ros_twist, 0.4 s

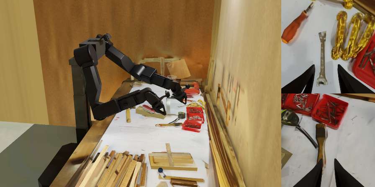R 507 -253 106, 60 11 -79, 19 -98 1, 21. L 642 110 40, 43 28 -86, 56 -83 1, 41. Camera 539 -1823 807, -11 93 -34, 99 12 0

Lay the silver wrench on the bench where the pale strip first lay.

right_twist: {linear: {x: 0.000, y: 0.000, z: 0.000}, angular: {x: 0.00, y: 0.00, z: 0.00}}
right_gripper: {position: 0.023}
left_twist: {linear: {x: 0.001, y: 0.009, z: -0.023}, angular: {x: 0.01, y: 0.01, z: 0.00}}
left_gripper: {position: 0.044}
